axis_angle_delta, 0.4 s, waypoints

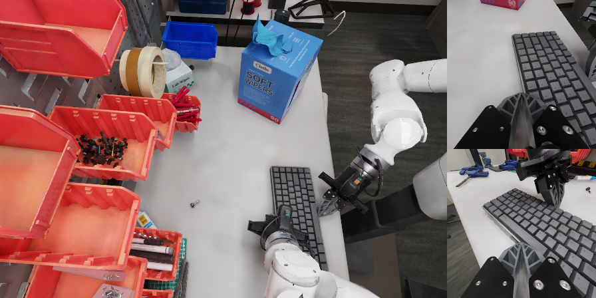R 359 102 19, 50 62 -61, 77 -64 -2, 0. L 497 132 25, -5 -57 -82, -99 11 -1, 0. Camera 623 288 731, 5 -45 -89, -99 -11 0

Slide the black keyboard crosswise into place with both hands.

right position: -0.2 -0.4 -0.3; rotation: 0.05 -0.50 -0.86 2.7
left position: -2.0 -1.6 -1.0; rotation: 0.16 0.37 -0.91 3.3
